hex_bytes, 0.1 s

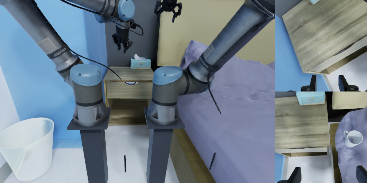R 165 -51 953, -5 87 49, 100 3 5, 87. L -99 125 968, -9 83 55, 86 34 -37, 40. Camera 375, 1 40 92, 100 -3 0

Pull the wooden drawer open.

80080080080080080001B7E889890982E8258F48C9
